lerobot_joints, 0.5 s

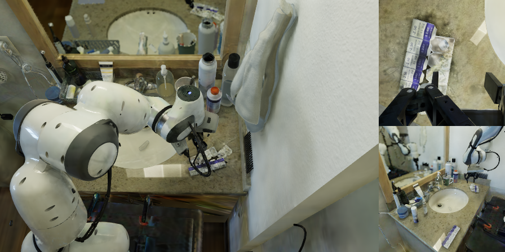R joints 6 18 -36 -137 13 152 13, 421 -272 91, -4 -7 -100, 81 58 -7, 61. Camera -65 -288 1186, 46 4 -89, 7 -100 -1
{"j1.pos": 6.3, "j2.pos": 18.3, "j3.pos": -35.8, "j4.pos": -137.2, "j5.pos": 13.4, "j6.pos": 152.2, "j7.pos": 13.0, "grip.pos": 70}

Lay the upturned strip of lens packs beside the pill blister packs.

{"j1.pos": 2.9, "j2.pos": 22.4, "j3.pos": -35.4, "j4.pos": -132.8, "j5.pos": 14.6, "j6.pos": 148.9, "j7.pos": 13.0, "grip.pos": 70}
